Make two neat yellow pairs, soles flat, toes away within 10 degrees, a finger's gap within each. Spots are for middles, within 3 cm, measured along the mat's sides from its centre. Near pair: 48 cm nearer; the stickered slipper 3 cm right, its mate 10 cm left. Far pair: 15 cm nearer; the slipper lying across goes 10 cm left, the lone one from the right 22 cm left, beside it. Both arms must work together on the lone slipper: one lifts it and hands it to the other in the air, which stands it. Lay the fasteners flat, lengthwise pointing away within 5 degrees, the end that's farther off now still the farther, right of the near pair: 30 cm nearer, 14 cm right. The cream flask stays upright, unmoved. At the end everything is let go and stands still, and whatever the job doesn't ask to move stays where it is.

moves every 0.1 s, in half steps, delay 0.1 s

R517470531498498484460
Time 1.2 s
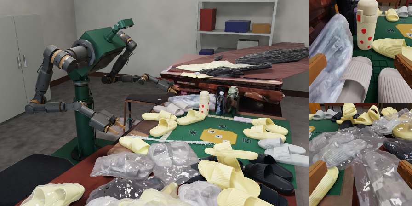C520 R455664598586537466464499407072e321648652 L547670793588533467466500406072e411659841

R533434561498498467460
R537428570501498465468
R537430570503498463479e529486590
R519460538503500480491e516490549
R501492507
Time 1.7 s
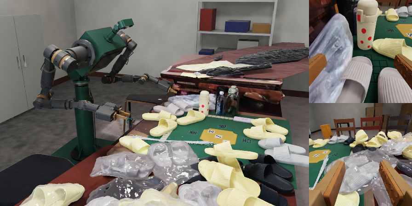C520 R463649613594512468467506406033e325646668 L547670793588533467466500406072e411659841

R499496499
R499496499
R499496499
hold
hold
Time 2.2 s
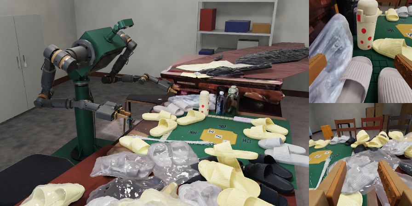C520 R463648614594512468467507406031e326645670 L547670793588533467466500406072e411659841

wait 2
R501498499e503500503
R507494501500500494500e509504503
R517486506499498490500e513508499
R527482510497496489500e520514497
R534474514498494484500e525518494
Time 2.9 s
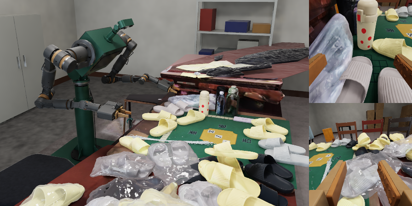C520 R466646615595507469468508406031e327646670 L547670793588533467466500406072e411659841

R538470521498492484500e530522493
R545468531498488482500e535524493
R553466541498484479500e541526490
R555468549500480480500e548528488
R558470563501476482500e551528488
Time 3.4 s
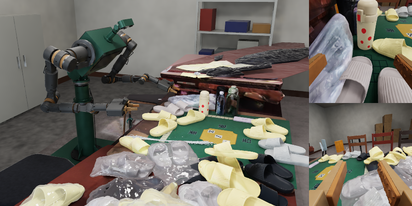C520 R478638624598490481482512402031e337652668 L547670793588533467466500406072e411659841

R561476575498472484500e555526487
R560484585499466487500e559526486
R561494594500462492500e565524485
R557506599503460497500e565522485
R553516606503458503500e566520484
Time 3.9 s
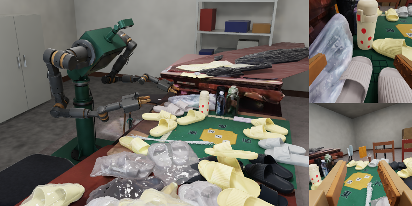C520 R494635648597479513516514402031e352659664 L547670793588533467466500406072e411659841

R550530606500458508500e568518483
R544542603500458514500e571514483
R537552599500458520500e569510484
R530562592499460527500e568508483
R523570582497464531500e568504483
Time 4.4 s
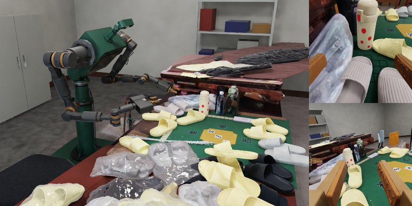C520 R505648678585493552552522417031e370663660 L547670793588533467466500406072e411659841

R516574569496468533500e565502485
R512574557496472535500e564500484
R507574547495476540500e561496484
R503572534493480538500e556494486
R497566523493484535500e549494490
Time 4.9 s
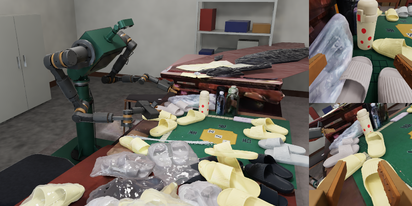C520 R507671695564525573561541432031e386663656 L547670793588533467466500406072e411659841

R496556516493488533500e544494490
R496546510493490530500e538492490
R494538506493494524500e532494493
R496528501496496518500e524494496
R497516500496496513500e520496497
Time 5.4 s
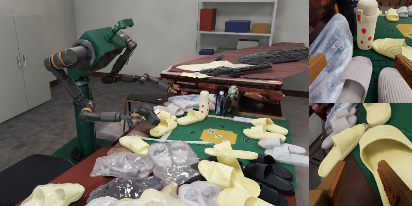C520 R505687697546547575552554434031e396662653 L547670793588533467466500406072e411659841

R500506500497498506500e511498497
R503496503e504498499
R503494503
R503494503
R501494501
R501492501
R501496501
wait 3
R507504510
R511508520
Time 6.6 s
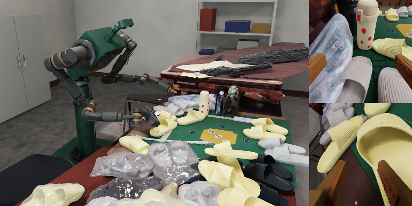C520 R504689697543551575549556434031e398661653 L547670793588533467466500406072e411659841

R513510521
R513510521
R513510521
R514510523
R511508520
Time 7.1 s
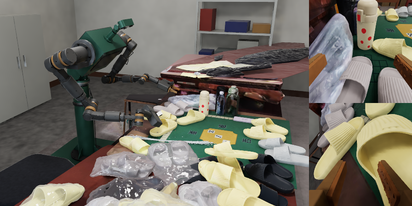C520 R508692703543550575549556434031e401660655 L547670793588533467466500406072e411659841

R510510518
R511512520
R510512521
R509512520
R509512517
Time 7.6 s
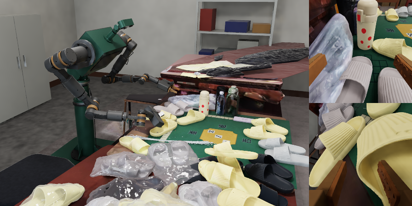C520 R511695708543550575549556434031e404659657 L547670793588533467466500406072e411659841

R507506510
R501500504500500500469
R500500500500500500469
R500500500500500500479
R500500500500500500490
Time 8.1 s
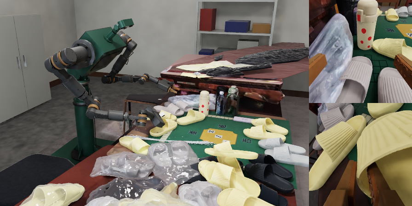C520 R512696710543551575550556434005e405658658 L547670793588533467466500406072e411659841

hold
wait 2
R500486500
R500470500
R496456507501516499500
R490450513501532499500
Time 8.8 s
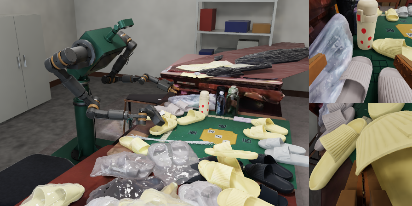C520 R513691710545550573548556432001e404658658 L547670793588533467466500406072e411659841

R490468510501520499500
R494494506e490504496
Re503504486
hold
hold
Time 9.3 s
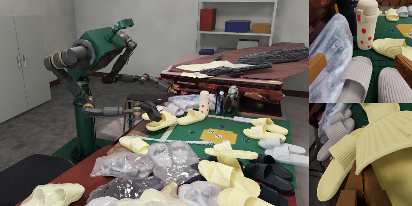C520 R511687712553550568540556428000e397659664 L547670793588533467466500406072e411659841

hold
R501500501e501500499
R503494508503500497500e499500501
R507488516506504494500e494500506
R511484523506506491500e490500510
R513478530507506487500e487498516
R514474534508508486500e485498518
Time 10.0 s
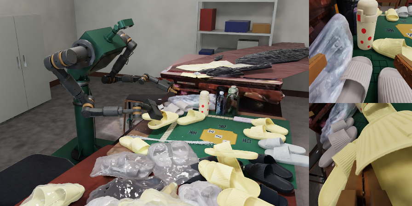C520 R514683715559544568541556428000e395659665 L547670793588533467466500406072e411659841

R517470537511512486500e482496521
R519466535513516484500e479496524
R516466532513516484500e478494526
R516468530513520487500e476494527
R516470524513524487500e475492528
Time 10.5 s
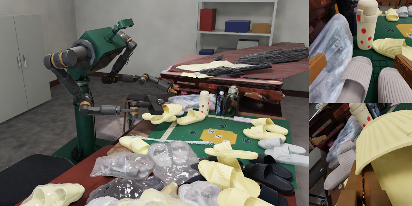C520 R519674723574527562539558428000e390658671 L547670793588533467466500406072e411659841

R513470518511526489500e475490531
R510478510511528494500e473488533
R509482503511530494500e475488531
R503492497510532499500e472486531
R496502493507532504500e473484533
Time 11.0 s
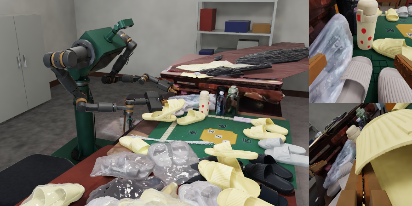C520 R523667725590514541524563426000e383655679 L547670793588533467466500406072e411659841

R490510487506532506500e473484533
R483516483504534510500e475484528
R477524483503532514500e475482528
R470532485503530517500e479480530
R466536483500530517500e479480527
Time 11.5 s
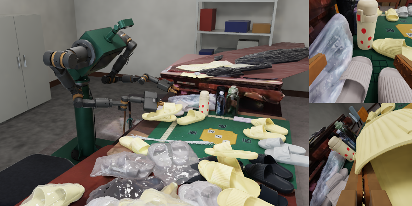C520 R519671720597522511494566425000e376650688 L547670793588533467466500406072e411659841

R460540486499526518500e480482526
R456540488497524520500e483482523
R453540490497522523500e485482521
R453536493497518520500e486484520
R458530495497514517500e487486516
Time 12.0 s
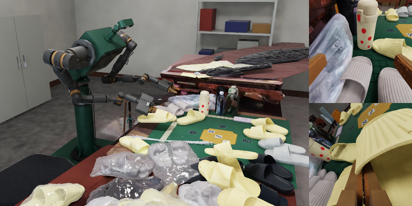C520 R508682716591539487464561429000e372645694 L547670793588533467466500406072e411659841

R462526496497512517500e492488514
R469520497497510514500e494490511
R477514500499506510500e496492507
R487508501e497496503
R496502501e499498501
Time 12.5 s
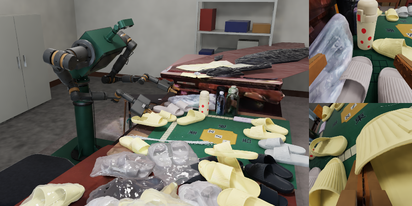C520 R499688715584550478450554432000e370643697 L547670793588533467466500406072e411659841

hold
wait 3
R499512501500502503500
R499524504503502506500
R501520504
R500520500
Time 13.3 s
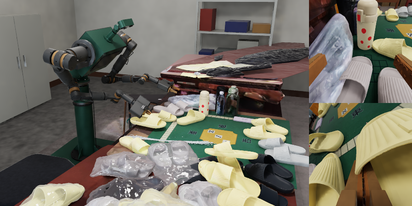C520 R498691716582553478448553433000e370642698 L547670793588533467466500406072e411659841

R499524499
R500524500
R500512500500500500522
R501502499500500500522
R500500500500500500514
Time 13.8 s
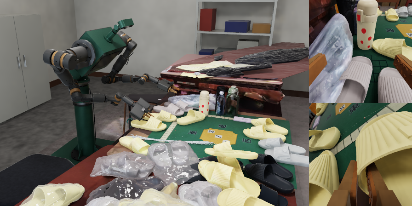C520 R498696717582553479448553433013e372644696 L547670793588533467466500406072e411659841

hold
hold
hold
hold
R463476509
R428450519
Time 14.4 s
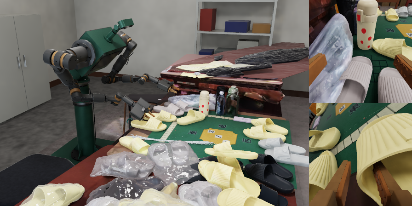C520 R497694716582552478448553433022e370643696 L547670793588533467466500406072e411659841

R438438517501500501514
R462430510501500501514
R482460504503500500506e476486507
R494492503e496502496
hold
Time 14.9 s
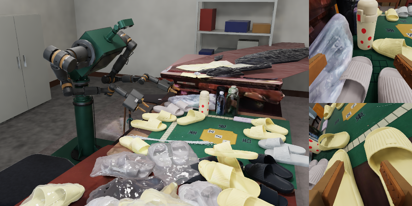C520 R486680720583553479449554433036e357637701 L547670793588533467466500406072e411659841

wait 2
R500502497e501502499
R501506487499500501500e503510491
R504510473494502503500e507518482
R507514462494502503500e511528474
R510518453494500506500e513534465
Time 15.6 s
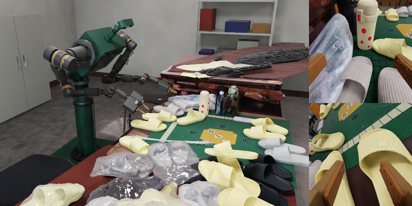C520 R487683715581554477447551432036e358640698 L547670793588533467466500406072e411659841

R511522446493500507500e518540456
R514524441493498507500e521544448
R515526436493496510500e527546439
R517524432492494511500e532546433
R521524433492492511500e538546425
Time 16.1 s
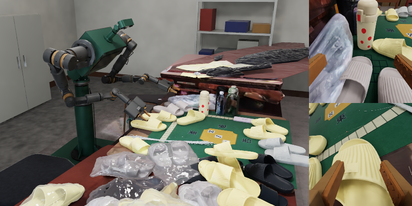C520 R490690699576560475444542428036e364651684 L547670793588533467466500406072e411659841

R522524435492490514500e545542421
R521522436490486516500e549538416
R519518438490484516500e549532413
R515518442490482518500e550524412
R515514448490480518500e553518412
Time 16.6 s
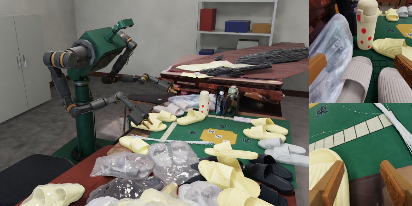C520 R494697682569569479448527419036e376661663 L547670793588533467466500406072e411659841

R512508448489478517500e553512412
R507508453490478518500e550504415
R503504455490478518500e549498419
R500502458490476518500e545494423
R498500462490478518500e542490432
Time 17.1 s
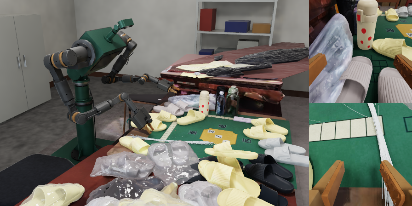C520 R495700670558580487464511407036e389663640 L547670793588533467466500406072e411659841

R497498466492480514500e536488440
R494496472492482511500e527488448
R494496475493486510500e522490460
R494496483496490507500e515492473
R497498489497494506500e510494484
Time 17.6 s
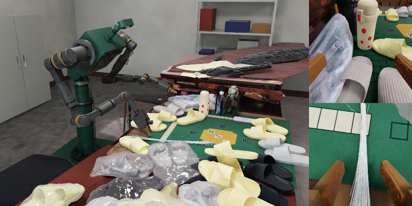C520 R493700662549586490479501402036e397661626 L547670793588533467466500406072e411659841

R500500497e504498493
R501500499
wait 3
R500502500
R500504500
R500506500e478512534
R501506499e472514543
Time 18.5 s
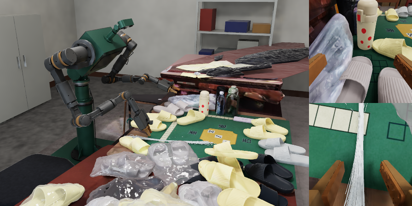C520 R493700661548587490482499402036e398660625 L547670793588533467466500406072e411659841

R501508501
R501508501
R500506500e483506526
R500506500e479508535
R500508503
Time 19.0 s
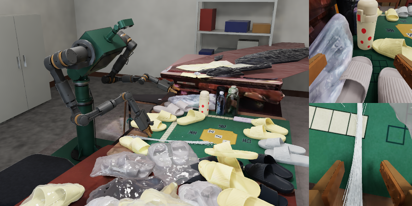C520 R494701661548587490482499402036e394662632 L547670793588533467466500406072e411659841

R501508501
R501506499
R500506500e483504526
R500506500500500497500e482506533
R500508503
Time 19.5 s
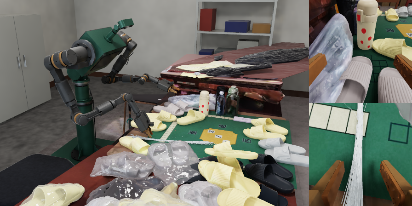C520 R494703661549587490482499402036e392663637 L547670793588533467466500406072e411659841

R501508501
R501506499
R500506500e493502524
R500508500e490502530
R500508503
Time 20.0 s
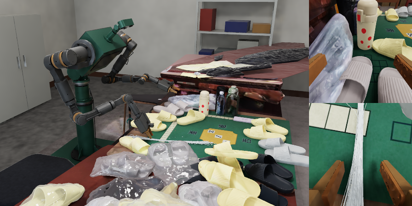C520 R494704661549586490482499402036e389663640 L547670793588533467466500406072e411659841

R501506501
R501506499
R501506499
R501506501e494500523
R501504501e493500527
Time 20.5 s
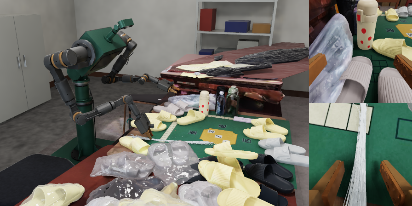C520 R495706661549586490482499402036e389663642 L547670793588533467466500406072e411659841

R499506501
R500506500
R500506500
R500506500
R500508500e494500517
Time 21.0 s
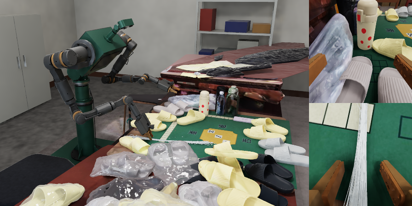C520 R495707662549587491482499402036e387663645 L547670793588533467466500406072e411659841

R500508500e494500520
R499506501
R500506500
R500506500
R500500500
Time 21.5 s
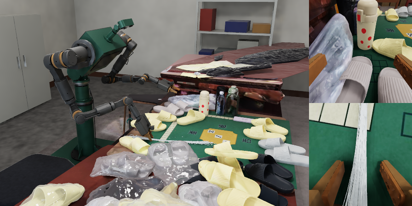C520 R495709662549586490482499402036e386663647 L547670793588533467466500406072e411659841

hold
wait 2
R500502500500500500495
R500500500500500500495
R500500500500500500493
R500500500500500500493
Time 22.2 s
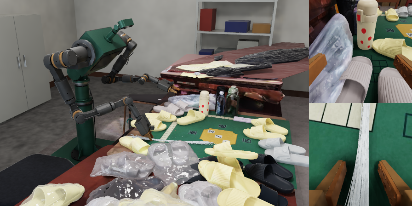C520 R495709662550586491483500401031e386663647 L547670793588533467466500406072e411659841

R500500500500500500493
R500500500500500500493
R500500500500500500493
R500500500500500500493
R500500500500500500493
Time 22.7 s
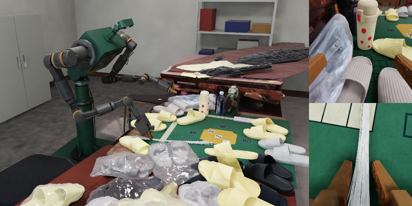C520 R495709662550586491482500402019e386663647 L547670793588533467466500406072e411659841

R500500500500500500493
R500500500500500500495
R500500500500500500494
R500500500500500500507
hold
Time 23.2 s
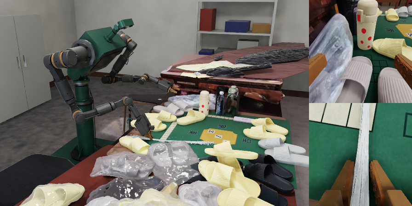C520 R495709662550586491482500402015e387663647 L547670793588533467466500406072e411659841

R500484500
R500470500
R502468516500506500500
R502468530500514500500
R502482521501510499500
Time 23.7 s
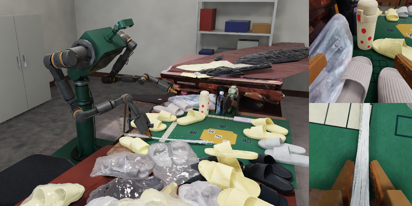C520 R494705663548587488478499402015e387663649 L547670793588533467466500406072e411659841

R501496507e497498517
Re496500510
hold
hold
hold
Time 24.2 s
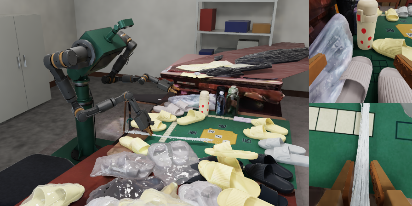C520 R495702664549586487475499403015e388662653 L547670793588533467466500406072e411659841

hold
R500500511500502500500
R499502524499506501500
R499504530499508501500
R500504525500506500500
R500504523501506501500
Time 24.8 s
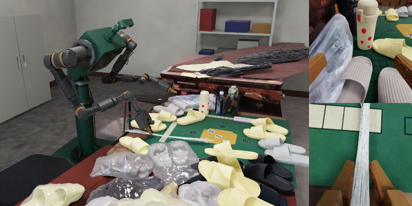C520 R495703669548587485471499404015e389661657 L547670793588533467466500406072e411659841

R500506525501508501500
R499506527500508500500e499490538
R500506523e497490534
R499516516
R500524503
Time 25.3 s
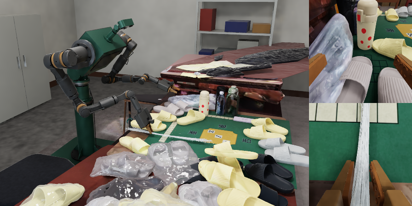C520 R495705676547587482467499406015e389660664 L547670793588533467466500406072e411659841

R500522500
R499512499500502500517
R499502499500502500517
R500500500500500500509
hold
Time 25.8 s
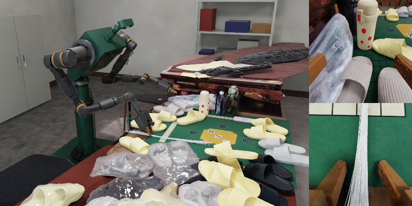C520 R495708676547587482466499406032e389660664 L547670793588533467466500406072e411659841

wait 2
R479460507
R458422517
R468412516500500500540
R482414510500500500540
R492452506501500499530
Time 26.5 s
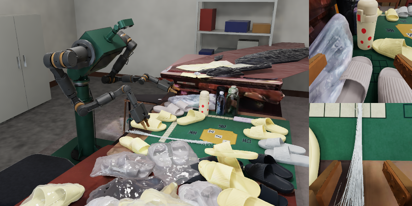C520 R487694677545587481465498406047e386659668 L547670793588533467466500406072e411659841

R500488503501500499519
R500500500500500500507
hold
hold
R500502497501502501500e503500500
R500502492501508501500e504500499
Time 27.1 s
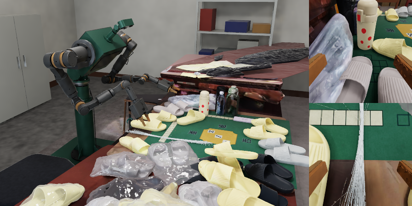C520 R488689678546587482465499406072e387658669 L547670793588533467466500406072e411659841

R500502483504516501500e507500496
R500504475507522501500e510502493
R498504467508530500500e511502491
R497506460511536500500e514502489
R497506455513540501500e518500487
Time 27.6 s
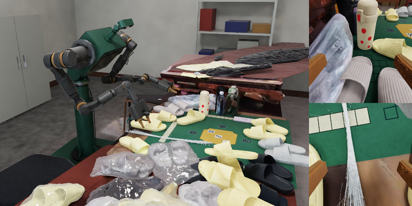C520 R487690672541588478446504416072e389658668 L547670793588533467466500406072e411659841

R497504449513546501500e523500489
R497502449513550499500e524500487
R495502448513554499500e524500484
R493502445513556499500e527498484
R491500446513556499500e525498483
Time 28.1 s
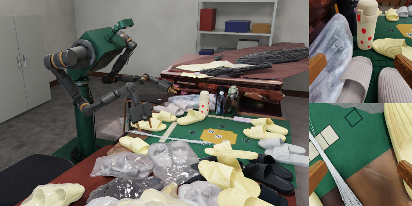C520 R486691658530591472414513451072e395658664 L547670793588533467466500406072e411659841

R490498448511558497500e528498483
R491494449510560496500e527496484
R491494452510558496500e527496484
R490494456510556496500e527496484
R488494460508556497500e525496483
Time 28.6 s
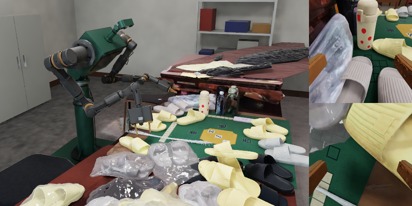C520 R483690644516594469402519507072e402658660 L547670793588533467466500406072e411659841

R488492463506552497500e525494486
R491490466504548496500e521496487
R491492472504544496500e520496489
R490492476506538497500e515496490
R491494480504532499500e514496491
